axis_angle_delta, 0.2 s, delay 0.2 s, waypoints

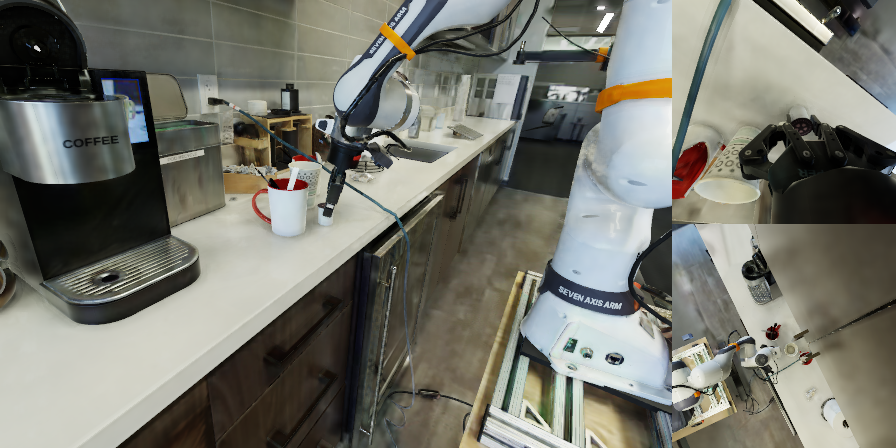R 518 0 39, 17 12 -98, -53 85 0, 39. Camera 85 642 342, 49 -77 -40, -83 -56 6

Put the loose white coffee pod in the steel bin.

position: 0.4 -0.2 2.9; rotation: -0.36 0.72 -0.59 0.3; gripper: 0.0
